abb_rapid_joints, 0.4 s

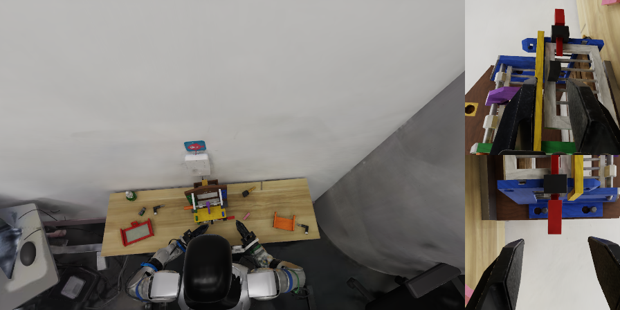R joints -17 -43 71 12 -45 17 -56, 224 -88 102, 82 57 1, -1 0 100, 48. L joints -7 40 -35 13 77 -22 43, 207 50 113, 61 -79 0, 0 0 -100, 21. Camera 30 -40 1205, 43 -2 -90, -1 -100 2
T_ROB_R: MoveAbsJ [-16.6,-43.0,71.3,11.7,-45.0,16.8,-56.2], vmax, fine, tool0;
T_ROB_R: g_MoveTo 48.5;
T_ROB_L: MoveAbsJ [-6.8,40.2,-35.3,12.6,76.6,-21.6,43.1], vmax, fine, tool0;
T_ROB_L: g_MoveTo 20.5;

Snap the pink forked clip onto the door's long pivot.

T_ROB_R: MoveAbsJ [-16.5,-42.9,70.2,12.9,-43.3,16.8,-57.4], vmax, fine, tool0;
T_ROB_R: g_MoveTo 49.2;
T_ROB_L: g_MoveTo 22.0;
